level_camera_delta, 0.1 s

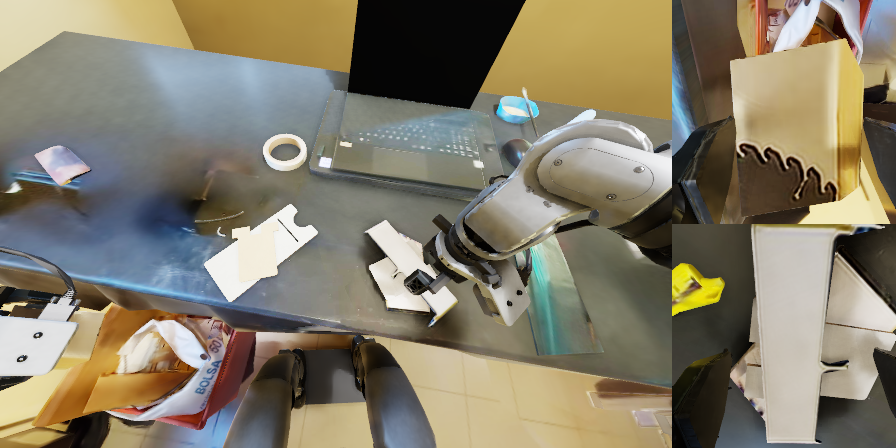R 164 331 84, 0 100 -5, -81 -3 -59, 79. L -365 341 -9, -10 99 -2, -9 -3 -100, 71. Camera 381, 4 89 45, 100 -5 0

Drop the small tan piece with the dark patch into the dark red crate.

R499493511504501501501 L460505480503502511490
